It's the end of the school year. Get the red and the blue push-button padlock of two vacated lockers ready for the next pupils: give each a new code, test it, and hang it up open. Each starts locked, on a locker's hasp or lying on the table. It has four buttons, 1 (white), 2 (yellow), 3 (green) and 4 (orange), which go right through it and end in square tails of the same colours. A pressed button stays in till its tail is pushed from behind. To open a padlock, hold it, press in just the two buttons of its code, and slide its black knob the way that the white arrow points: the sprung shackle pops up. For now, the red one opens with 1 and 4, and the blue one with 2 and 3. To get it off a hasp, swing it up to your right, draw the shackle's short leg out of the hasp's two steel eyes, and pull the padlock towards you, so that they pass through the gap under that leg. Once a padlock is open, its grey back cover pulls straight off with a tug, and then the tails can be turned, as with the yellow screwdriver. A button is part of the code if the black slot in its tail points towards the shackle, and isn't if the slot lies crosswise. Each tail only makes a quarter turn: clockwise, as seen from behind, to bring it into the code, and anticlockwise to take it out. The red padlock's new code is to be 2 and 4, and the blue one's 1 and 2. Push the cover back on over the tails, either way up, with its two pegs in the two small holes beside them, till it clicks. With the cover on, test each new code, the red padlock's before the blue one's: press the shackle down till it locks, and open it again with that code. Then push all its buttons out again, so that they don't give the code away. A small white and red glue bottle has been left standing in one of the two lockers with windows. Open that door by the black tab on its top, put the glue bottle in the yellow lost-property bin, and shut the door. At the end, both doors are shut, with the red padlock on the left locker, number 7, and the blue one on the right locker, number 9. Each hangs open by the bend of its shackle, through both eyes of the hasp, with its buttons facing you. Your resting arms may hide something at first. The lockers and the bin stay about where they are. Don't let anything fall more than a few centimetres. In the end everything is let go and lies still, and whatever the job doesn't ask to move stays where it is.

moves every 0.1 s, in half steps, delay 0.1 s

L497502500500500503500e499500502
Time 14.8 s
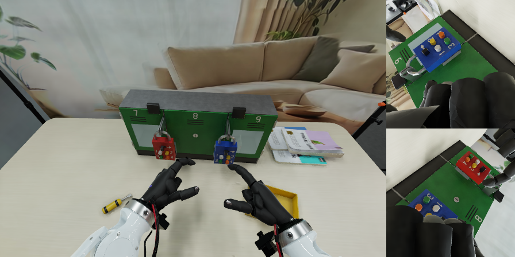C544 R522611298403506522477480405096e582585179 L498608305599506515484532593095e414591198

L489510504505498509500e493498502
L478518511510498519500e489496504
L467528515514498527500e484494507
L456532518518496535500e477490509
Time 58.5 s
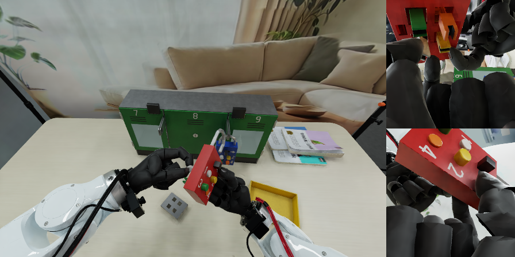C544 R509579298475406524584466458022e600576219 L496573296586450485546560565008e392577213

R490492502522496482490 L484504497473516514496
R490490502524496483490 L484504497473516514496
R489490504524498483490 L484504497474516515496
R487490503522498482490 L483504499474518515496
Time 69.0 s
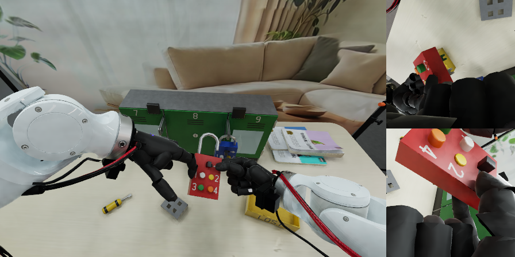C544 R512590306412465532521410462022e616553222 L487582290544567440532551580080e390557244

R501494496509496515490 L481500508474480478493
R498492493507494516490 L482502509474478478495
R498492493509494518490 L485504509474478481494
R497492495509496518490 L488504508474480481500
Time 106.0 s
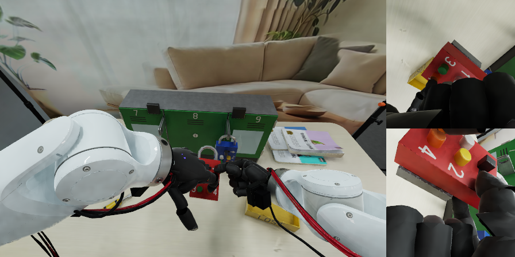C544 R513596308410488543498405470021e614554225 L496589285518588456538535586093e400565249

L498500499
L499478492
L503470521
L509474554
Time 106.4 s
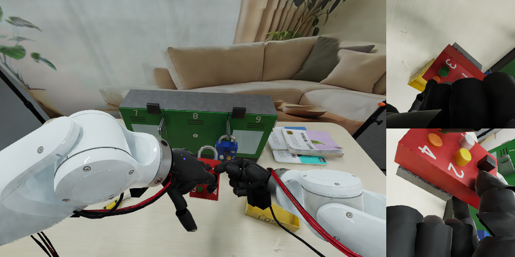C544 R513596308410488543498405470021e614554225 L496589285517588455538536585093e401565250

L504494545
L499508520
L499516507
L499520507
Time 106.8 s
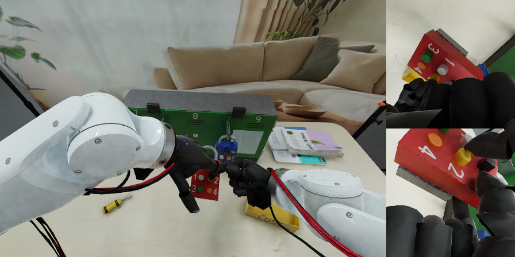C544 R513596308410488543498405470021e614554225 L497587292518588456538535586093e403564253

L498498499
L499478492
L479470513
L458474538e476472501
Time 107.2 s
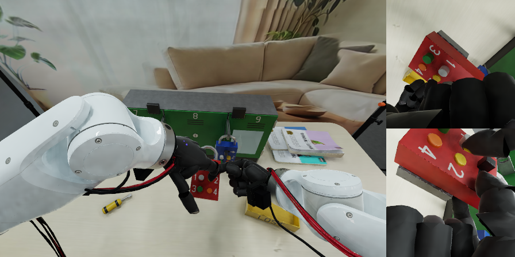C544 R513596308410488543498405470021e614554225 L496586291517588455538536585093e403564253

L453482544e474474500
L479502535
L498520527
L510518513
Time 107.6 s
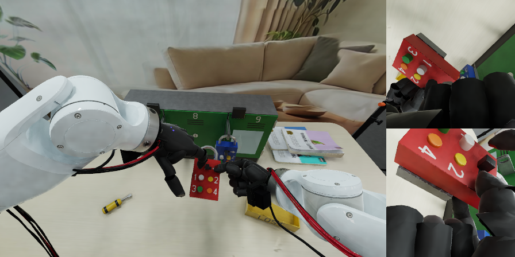C544 R513596308410488543498405470021e614554225 L490584298517588456538535586093e400561253

L514508501
L518502497
L516502500
L497494497
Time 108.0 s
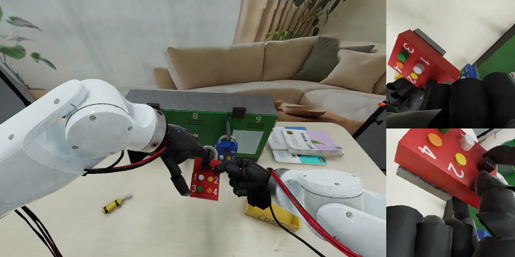C544 R513596308410488543498405470021e614554225 L493586299517588456538535586093e401561254

L475486495
R498500499500500503490 L469476490498500496500
R498498499501500506490 L472472487496498492500
R501498498499502514490 L482480488494496485500
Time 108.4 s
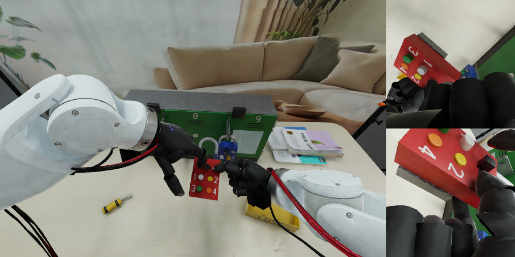C544 R513595308411486543500405469021e614554225 L489583297519587455539536585093e399560252

R504496498498504519490 L492488488491494477500
R505496497497504523490 L496496489487494471500
R503494497497504526490 L499500492485492467500
R505498497497506526490 L501500493484490466500
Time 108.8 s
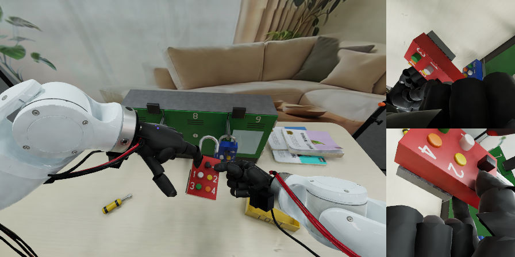C544 R512593307415473544515406470021e615554223 L488580294536578449542535584093e393562245

R504498495497506526490 L501500493484490466500
R505498494497506526490 L499500494485492467500
R505498494497506526490 L498500493484492466500
R505498494497504526490 L498500496484490466500
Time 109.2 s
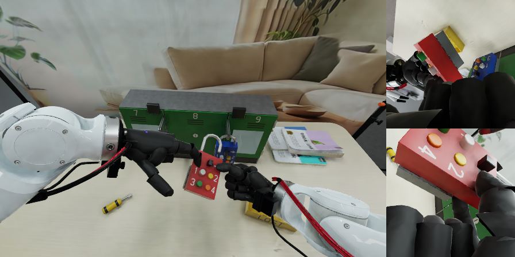C544 R512591306423457548532410470021e615555220 L489579292557560444546533582093e390566236

R504498495498504527490 L498500496484490466500
R504498495498506527490 L498498496484490466500
R502498494496506527490 L498500496484490466500
R501498493497504526490 L498500496484492466500
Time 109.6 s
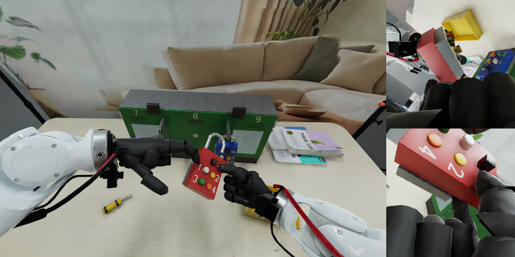C544 R513589305435443550549418470021e614557218 L490578291573537442549530582093e389570228

R501498493498504527490 L498500496483492468500
R501498493498506527490 L497498497483492468500
R501498493497506526490 L498500496484492466500
R502498491497504526490 L498500499484490466500
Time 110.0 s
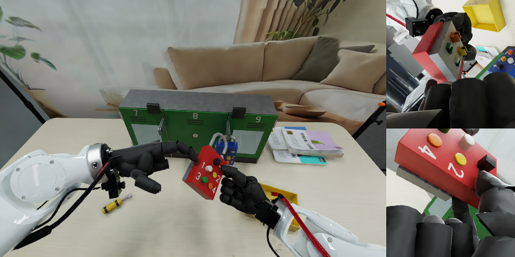C544 R513587303450431553563429468021e612562217 L490577290582511444552527581093e390573221

R502496491498504527490 L498502499484490466500
R501496493498504527490 L497502497484492466500
R499496492497504529490 L497504497483492468500
R499496492497506529490 L498504499483490468500
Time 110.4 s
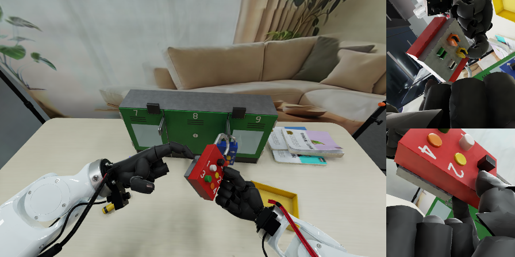C544 R513585301466423554576443467021e609567215 L490576289584483449554522581093e394578215

R498496490498506527490 L498504499482490465500
R496494492498504527490 L497506497483492468500
R498494493498504527490 L498510499484492472500
R498496496499502517490 L500508497488494480500
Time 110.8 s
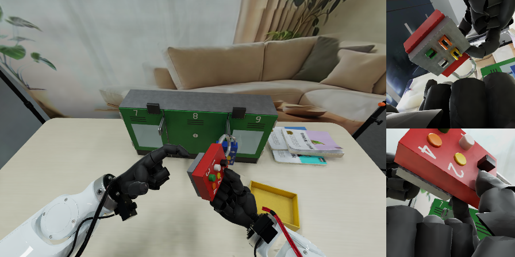C544 R513583299484418556585460465021e605573213 L489576289580458457554519582093e398583210

R497498495499502517490 L500510497490496481500
R498494493498504522490 L498508499488494477500
R495494493498504519490 L501512498487494479500
R498498496500502510490 L501510498493498489500
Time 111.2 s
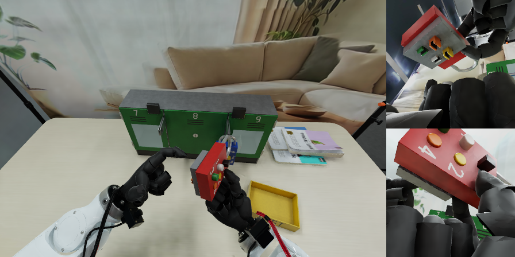C544 R512581298497417556589472463021e601577212 L489577289574443464553517583093e402586207

L500506500
R502504501
hold
hold
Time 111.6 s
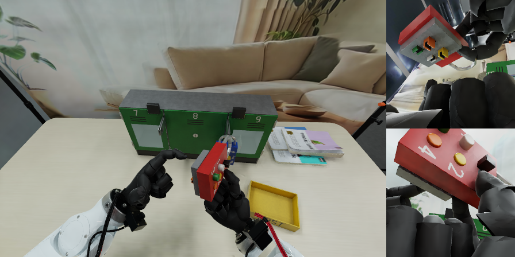C544 R512581298500417556589475463021e600578211 L489578289572440466553517583093e404587206

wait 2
L510512490
L521524481501502498500
L526532478
L526534478498502499500
L521518484
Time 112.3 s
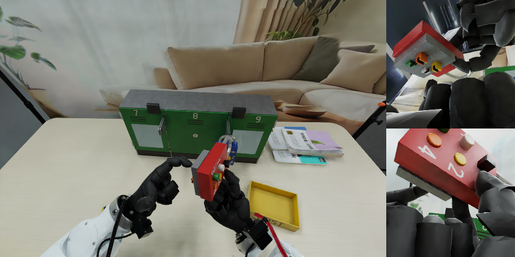C544 R512581298500417556589475463021e600578211 L493582285571440464555516582093e407588205

L519504490
L516496493
L516496490
L497502500
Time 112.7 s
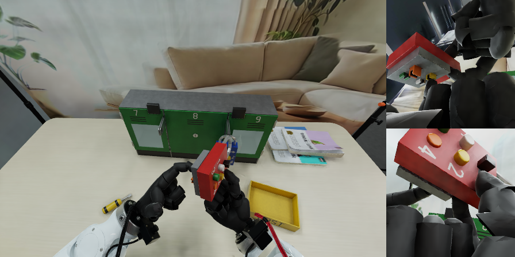C544 R512581298500417556589475463021e600578211 L497583283571439465555516582093e409589204

L480508509
L469502485
L466492456
L486490460
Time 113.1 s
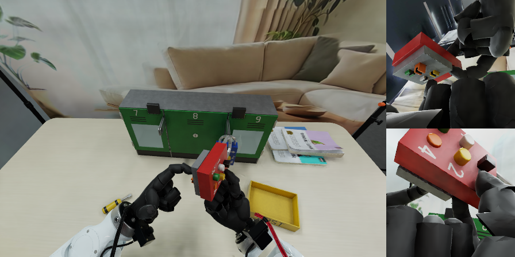C544 R512581298500417556589475463021e600578211 L493583281571439464555516582093e407588202

L507494482
L514494493
L515496491
L497502500
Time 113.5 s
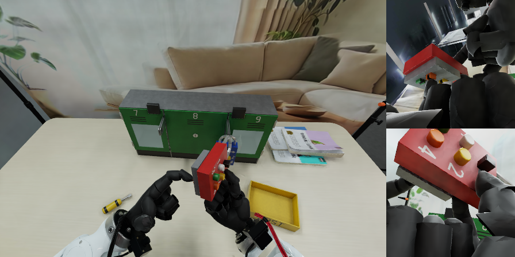C544 R512581298500417556589475463021e600578211 L493581277571439465555516582093e405587199

L480506509
L484504523e504504511
L493498531e513508516
L499494530
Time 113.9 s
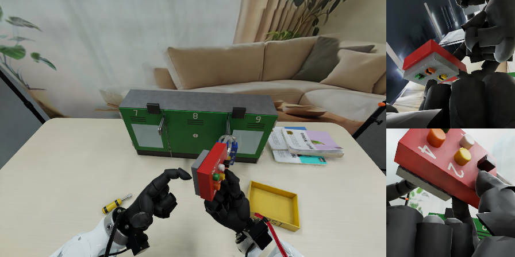C544 R512581298500417556589475463021e600578211 L492582280571439464555516582093e405587200

L498496524
L500496518
L500498516
L500498516
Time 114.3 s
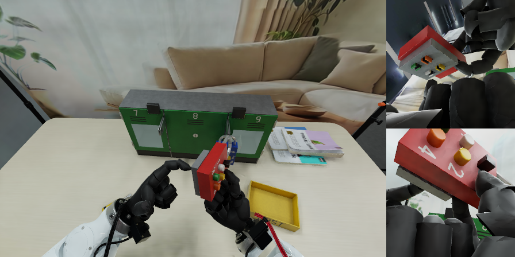C544 R512581298500417556589475463021e600578211 L491581284571439464555516582093e407588203

L500498516
L500498516
L501500508
hold
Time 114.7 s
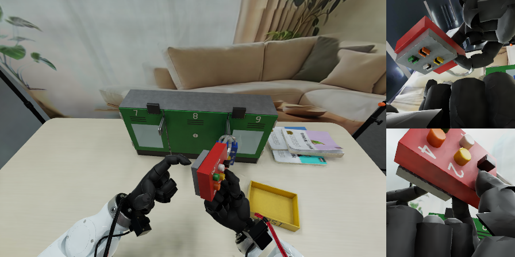C544 R512581298500417556589475463021e600578211 L491580287571439464555516582093e407589205

hold
hold
R479484488511492496490 L501512506502496507500
R458466473524484493490 L500524510503492515500
R470470480518488497490 L497518510503494513500
